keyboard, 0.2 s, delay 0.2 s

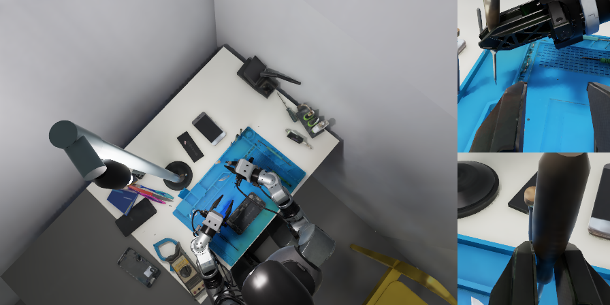R -1 987 140, -85 37 37, 41 3 91, 9. L -4 948 13, 51 22 84, 86 -2 -51, 33. Camera 1079, 0 98 19, 100 0 0

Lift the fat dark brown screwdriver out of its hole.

R> d2 s27 q5 l1 x9 L> x1
